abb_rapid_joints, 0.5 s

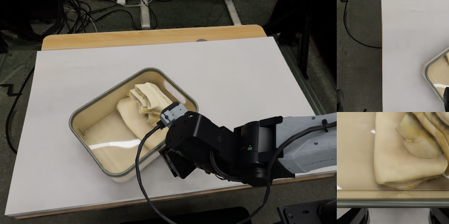R joints 68 93 45 -7 21 28, 195 15 64, 53 36 -77, 56 -83 -1, 59. L joints 13 77 99 -85 6 11, 273 351 321, 47 -1 -88, 0 -100 1, 98. Camera -20 80 565, 51 -12 -85, -14 -99 5
T_ROB_R: MoveAbsJ [67.9,92.8,45.1,-7.3,20.9,27.5], vmax, fine, tool0;
T_ROB_R: g_MoveTo 58.7;
T_ROB_L: MoveAbsJ [12.5,76.8,98.6,-84.6,6.4,10.7], vmax, fine, tool0;
T_ROB_L: g_MoveTo 98.2;

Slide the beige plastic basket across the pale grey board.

T_ROB_R: MoveAbsJ [66.7,95.1,46.6,-7.7,19.9,26.1], vmax, fine, tool0;
T_ROB_R: g_MoveTo 59.6;
